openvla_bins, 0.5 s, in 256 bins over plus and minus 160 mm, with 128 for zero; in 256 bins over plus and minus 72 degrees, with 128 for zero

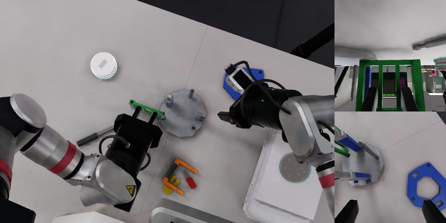R 174 -20 977, -44 -11 89, 69 -68 26, 88. L -55 7 1009, 30 -68 67, -93 -35 6, 31. Camera 1067, 0 -16 -99

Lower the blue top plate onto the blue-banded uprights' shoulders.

154 97 166 139 165 113 255 128 128 128 128 128 128 0
